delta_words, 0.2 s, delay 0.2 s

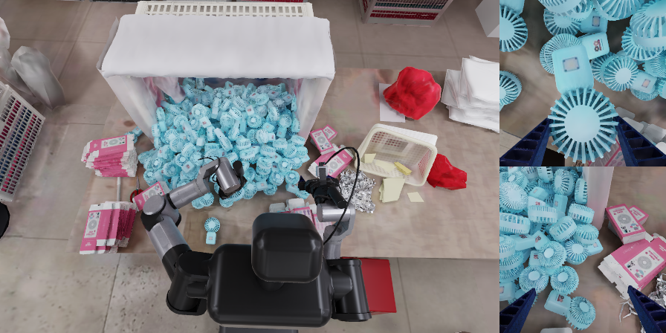R 294 1085 440, -8 60 79, 99 -1 11, 103. L -57 1149 387, 6 99 14, 79 -13 60, 71. Camera 1348, 1 91 41, 100 -1 0

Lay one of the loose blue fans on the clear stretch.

L right 1 up 2 away 1 tipnear 2 ccw 45 tipright 6 close 41
